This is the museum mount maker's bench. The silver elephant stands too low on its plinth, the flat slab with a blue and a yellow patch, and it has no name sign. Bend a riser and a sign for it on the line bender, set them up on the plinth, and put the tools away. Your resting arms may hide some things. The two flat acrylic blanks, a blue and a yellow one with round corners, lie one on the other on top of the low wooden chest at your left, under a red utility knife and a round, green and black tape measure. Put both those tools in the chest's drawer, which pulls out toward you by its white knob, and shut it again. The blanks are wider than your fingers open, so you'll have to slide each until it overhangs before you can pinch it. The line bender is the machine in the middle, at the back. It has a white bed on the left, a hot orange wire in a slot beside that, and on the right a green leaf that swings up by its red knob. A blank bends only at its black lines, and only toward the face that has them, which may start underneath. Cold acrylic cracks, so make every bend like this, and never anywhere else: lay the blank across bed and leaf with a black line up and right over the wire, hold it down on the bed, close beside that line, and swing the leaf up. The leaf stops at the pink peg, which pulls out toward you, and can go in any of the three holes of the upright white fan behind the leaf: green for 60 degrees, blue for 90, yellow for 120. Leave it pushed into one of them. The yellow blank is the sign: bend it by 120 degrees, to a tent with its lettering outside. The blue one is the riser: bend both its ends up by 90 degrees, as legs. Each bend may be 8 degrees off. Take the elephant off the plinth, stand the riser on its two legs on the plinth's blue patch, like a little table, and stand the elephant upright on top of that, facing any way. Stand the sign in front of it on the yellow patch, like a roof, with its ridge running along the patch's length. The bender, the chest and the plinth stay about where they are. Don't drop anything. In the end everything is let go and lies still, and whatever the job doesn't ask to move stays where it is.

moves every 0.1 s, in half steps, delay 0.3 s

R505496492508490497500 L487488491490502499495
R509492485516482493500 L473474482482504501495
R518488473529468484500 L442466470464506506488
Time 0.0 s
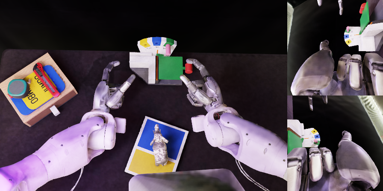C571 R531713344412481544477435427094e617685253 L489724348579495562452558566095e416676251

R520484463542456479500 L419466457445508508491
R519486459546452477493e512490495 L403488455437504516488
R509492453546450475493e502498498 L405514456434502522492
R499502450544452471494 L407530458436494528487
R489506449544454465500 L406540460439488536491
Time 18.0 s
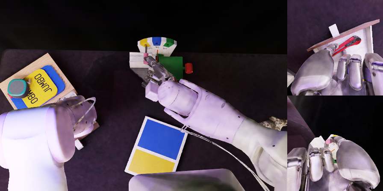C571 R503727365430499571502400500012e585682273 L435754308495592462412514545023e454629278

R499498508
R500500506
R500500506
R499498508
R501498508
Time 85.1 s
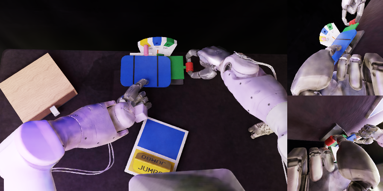C571 R542747362453588499499498400029e592669276 L505745349570506571497600494005e442656276

L502504500
L500504502
L500504502
hold
L500504498
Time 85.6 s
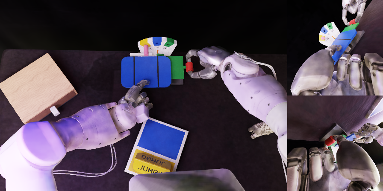C571 R542747362453588499499498400029e592669276 L505746350568505573500600494005e443658276

L500506498
L500500500
hold
hold
hold
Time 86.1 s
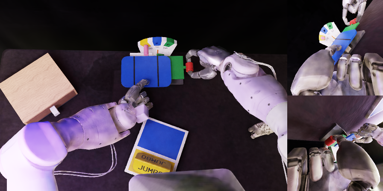C571 R542747362453588499499498400029e592669276 L506747350568504573500600495005e443659276

hold
R502490500
R504480500500498500490
R502466500
R498458498
R494456500
R490456499
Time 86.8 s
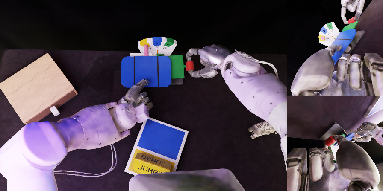C571 R542744362453588499500499400029e594667276 L506747350568504573500600494005e443658276

R486456499
R482458499
R478460499
R474462498
R470466498
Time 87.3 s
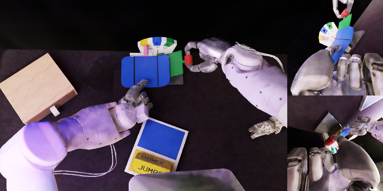C571 R539733362453588499500499400029e598659277 L506747350568504573500600494005e443658276

R468468500
R464470500
R460472499
R458478499
R456482499
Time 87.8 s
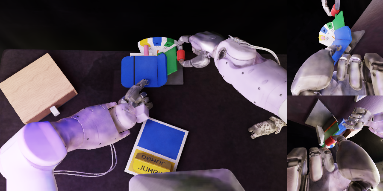C571 R530723362453588499500499400029e597652278 L506747350568504573500600494005e443658276

R456486499
R456490499
R466496500
R476500498
R490500499
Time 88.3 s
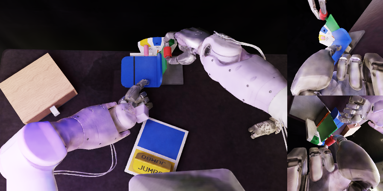C571 R519718362453588499500499400029e592650279 L506747350568504573500600494005e443658276

hold
R510502499e510508497
R520502499e516508495
R536504500
R544508501
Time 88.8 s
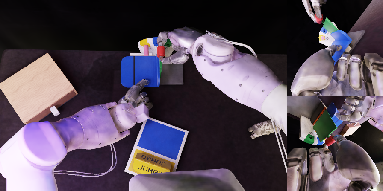C571 R515717362453588499500499400029e589650280 L506747350568504573500600494005e443658276

R548514499
R548518499
R546522501
R544524501
R542530501
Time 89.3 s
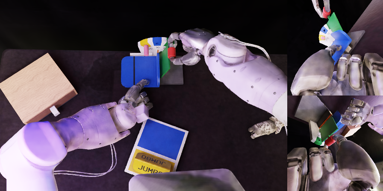C571 R524719362453588499500499400029e595652278 L506747350568504573500600494005e443658276

R540534501
R536538500
R534540500
R528544500
R524546500
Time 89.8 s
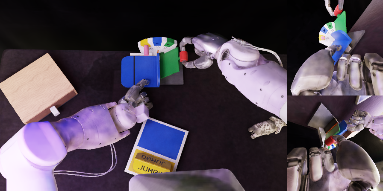C571 R535727362452588499500499400029e598655277 L506747350568504573500600494005e443658276

R520546499
R516548499
R510548501
R506546500
R502534500
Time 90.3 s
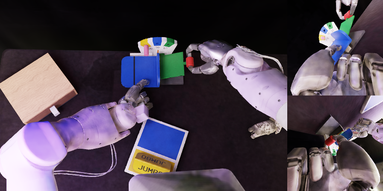C571 R541738362453588499500499400029e596662276 L506747350568504573500600494005e443658276

R498524498
R498512500
hold
hold
hold
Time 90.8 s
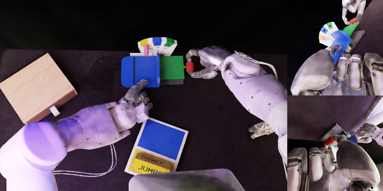C571 R542747362453588499500499400029e592669276 L506747350568504573500600494005e443658276

L518498501
L534496500
L552496497
L560498500
L566498500
L566498500
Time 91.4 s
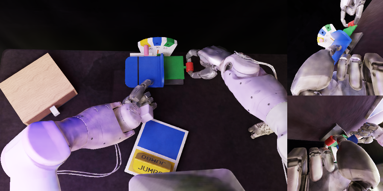C571 R542747362453588499500499400029e592669276 L510747350568505573499600494005e446659276

L552500499
L536502498e516522497
L518502501500498500523e504516496
L504502500500498500523
L500500500500500500514
